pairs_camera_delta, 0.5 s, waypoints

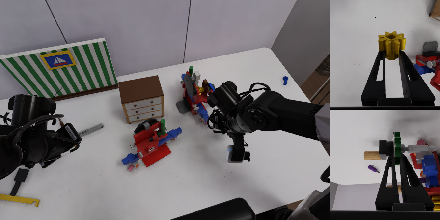R 188 48 668, 3 14 99, -100 -2 3, 7. L -239 88 561, 8 11 99, 79 -61 0, 16. Camera 663, 0 -52 -85

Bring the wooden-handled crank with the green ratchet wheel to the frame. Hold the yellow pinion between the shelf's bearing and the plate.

R: position x=+0 y=+0 z=+0 grip=-7 | L: position x=+117 y=+5 z=-62 rotation rx=+4.5 ry=+19.6 rz=-5.0 grip=-16
